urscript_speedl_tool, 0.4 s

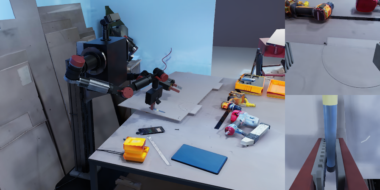R 70 785 1895, -7 96 27, -59 18 -79, 7. L 278 728 2118, 89 34 -31, -34 2 -94, 70. Camera 862, 0 34 94, 100 0 0

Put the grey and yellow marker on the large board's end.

speedl(in_tool([0.025, -0.020, 0.004, 0.07, -0.02, 0.09]), a=5) # right
rq_move(255) # right
speedl(in_tool([0.000, 0.000, 0.000, 0.00, 0.00, 0.00]), a=5) # left
rq_move(0) # left
